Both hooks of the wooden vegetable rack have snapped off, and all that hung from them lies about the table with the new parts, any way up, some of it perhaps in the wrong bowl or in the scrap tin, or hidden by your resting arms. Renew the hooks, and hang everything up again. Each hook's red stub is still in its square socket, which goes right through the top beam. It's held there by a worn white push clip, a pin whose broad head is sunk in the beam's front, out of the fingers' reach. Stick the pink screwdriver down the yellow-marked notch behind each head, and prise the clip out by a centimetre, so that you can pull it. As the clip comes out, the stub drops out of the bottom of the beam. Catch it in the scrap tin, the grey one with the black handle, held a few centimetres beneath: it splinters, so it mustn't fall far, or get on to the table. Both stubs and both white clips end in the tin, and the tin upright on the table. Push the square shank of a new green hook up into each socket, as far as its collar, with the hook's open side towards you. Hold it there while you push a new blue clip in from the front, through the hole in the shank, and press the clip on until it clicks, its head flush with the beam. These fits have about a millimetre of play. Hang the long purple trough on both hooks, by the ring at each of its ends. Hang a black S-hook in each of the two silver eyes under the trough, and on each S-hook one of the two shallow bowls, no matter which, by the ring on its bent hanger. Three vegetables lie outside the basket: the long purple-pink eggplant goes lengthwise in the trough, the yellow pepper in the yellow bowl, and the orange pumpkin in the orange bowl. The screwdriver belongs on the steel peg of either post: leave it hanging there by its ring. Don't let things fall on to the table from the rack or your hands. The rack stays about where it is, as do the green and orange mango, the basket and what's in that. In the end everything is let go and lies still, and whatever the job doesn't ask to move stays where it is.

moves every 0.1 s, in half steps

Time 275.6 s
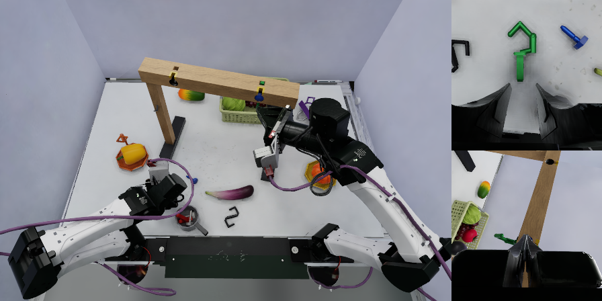C560 R520638359417526549475404508000 L452725337495577563599498510038

L491510492494500506500
L491510492494500506500
L491508492494500506500
L494508491494500506500
L494508491494500506500
L494508491494500506500
L494508491495500504500
L493508493495500504500
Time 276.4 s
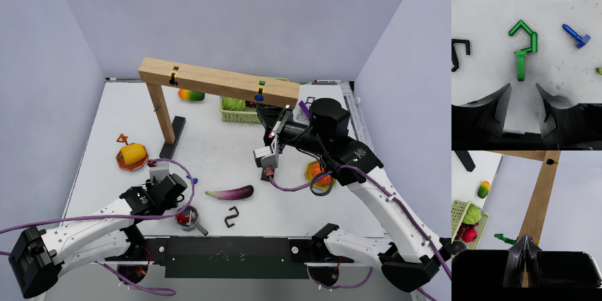C560 R520638359417526549475404508000 L452725336495578563599499510038

L493506493495500504500
L494506494
L498514503493504500500
L501520513490506496500
L503520514490506496500
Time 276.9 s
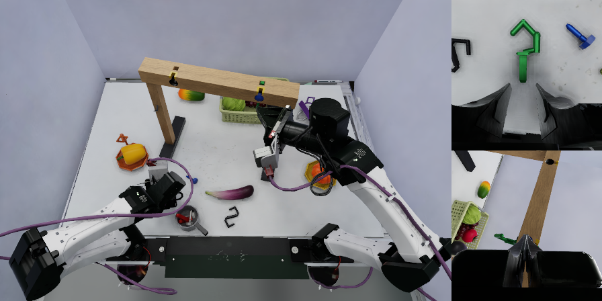C560 R520638359417526549475404508000 L451727337494580560599499511038

L507522516495506497500
L508518514497506498500
L506516513
L503514514
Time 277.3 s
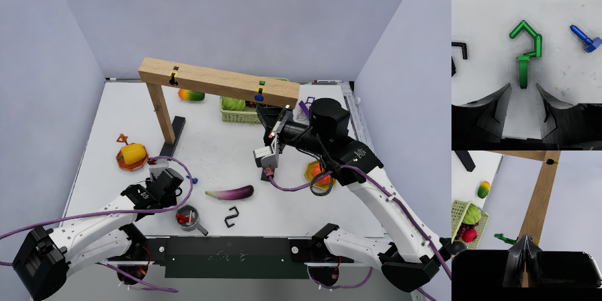C560 R520638359417526549475404508000 L451729339495581558599499510038

L505514515
L504512512
L503514511
L501514510500500500500
